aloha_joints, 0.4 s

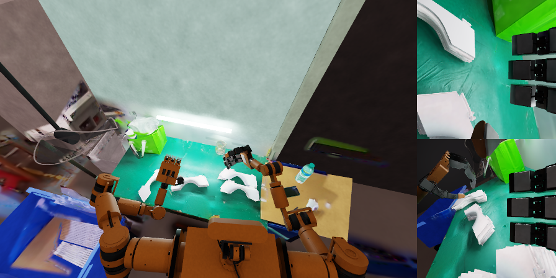R joints 144 -91 -109 -63 18 63 76, 617 -8 216, -44 90 2, -1 -3 100, 46, tips -134 -53 131, -145 -104 130, -123 -133 129, -101 -159 116. L joints -149 -51 23 110 61 -87 76, 513 320 141, 16 10 -98, 76 62 19, 49, tips -134 59 129, -143 115 128, -118 142 127, -94 167 116. Camera -74 73 1258, 63 4 -78, 8 -100 1
[-2.593, -0.893, 0.405, 1.927, 1.056, -1.515, 1.333, 0.41, -0.134, 0.059, 0.129, -0.143, 0.115, 0.128, -0.118, 0.142, 0.127, -0.094, 0.167, 0.116, 2.522, -1.593, -1.909, -1.099, 0.309, 1.097, 1.332, 0.40, -0.134, -0.053, 0.131, -0.145, -0.104, 0.130, -0.123, -0.133, 0.129, -0.101, -0.159, 0.116]

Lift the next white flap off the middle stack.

[-2.528, -1.001, 0.420, 1.753, 1.205, -1.416, 1.230, 0.40, -0.134, 0.060, 0.128, -0.143, 0.115, 0.128, -0.118, 0.141, 0.127, -0.094, 0.167, 0.115, 2.522, -1.593, -1.909, -1.099, 0.309, 1.097, 1.332, 0.39, -0.134, -0.053, 0.131, -0.145, -0.104, 0.130, -0.123, -0.133, 0.129, -0.101, -0.159, 0.116]
